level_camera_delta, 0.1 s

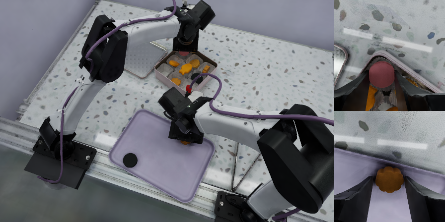R 63 699 255, 8 94 34, 98 -1 -21, 50. L 68 664 607, 4 78 62, 100 1 -8, 39. Camera 718, 0 89 45, 100 0 0

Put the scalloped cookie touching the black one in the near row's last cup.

R499504501499500500480 L500510498499501500513
